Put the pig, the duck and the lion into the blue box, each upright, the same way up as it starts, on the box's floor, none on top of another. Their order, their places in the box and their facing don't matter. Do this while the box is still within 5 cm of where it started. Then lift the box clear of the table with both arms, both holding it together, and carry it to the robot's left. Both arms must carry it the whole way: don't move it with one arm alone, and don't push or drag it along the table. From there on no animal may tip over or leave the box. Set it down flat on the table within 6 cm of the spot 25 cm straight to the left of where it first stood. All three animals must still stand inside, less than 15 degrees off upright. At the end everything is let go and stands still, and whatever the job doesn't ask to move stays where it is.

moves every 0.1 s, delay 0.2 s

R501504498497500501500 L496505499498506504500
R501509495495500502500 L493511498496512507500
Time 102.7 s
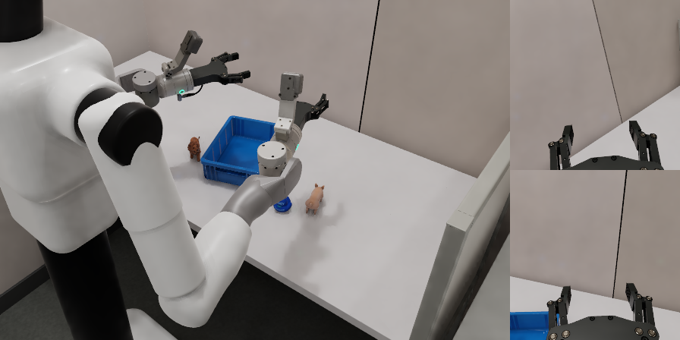C538 R531653517534494594594493465073e474663382 L492655559592493540540519410072e358662497

R502513491492501504500 L486514501495517512496
R503518489489501505500 L484519500495522516500
R504521486487501505495 L481519503497524517494
R504524485486502506495 L481520503498524518500
R504525484485502507494 L482521502500524519494
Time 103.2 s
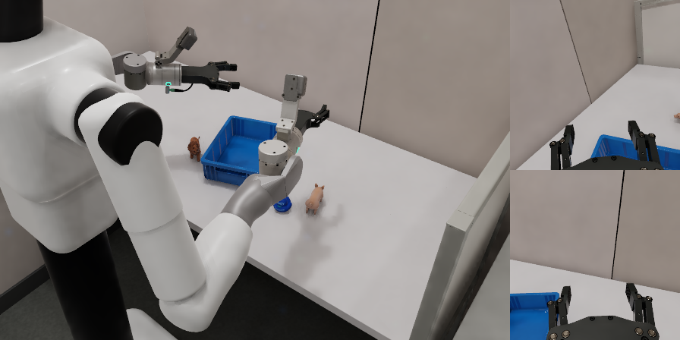C538 R532662513535512593594494465072e475662379 L486665555598517505502515401068e354654509

R504524484485501507500 L483520502502525518500
R505523484485501506500 L483520503504525518494
R504523485485501506500 L483520504505525518500
R504522486485501506495 L485519502507525517495
R505522485485501506495 L486519502508525516500
